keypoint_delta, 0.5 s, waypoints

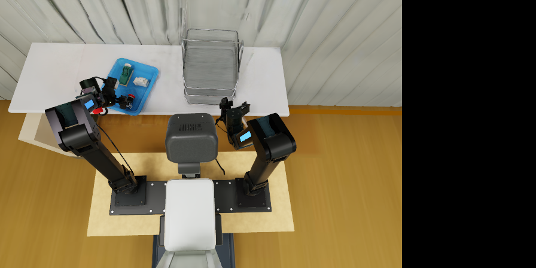R 116 832 432, -16 41 90, -18 -91 38, 30. L -388 860 462, 12 84 53, -97 -1 24, 59. Camera 972, 1 95 31, 100 -1 0

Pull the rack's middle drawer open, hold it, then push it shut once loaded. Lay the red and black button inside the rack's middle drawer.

R499518519476499495496509497 L499525527506519469496516466
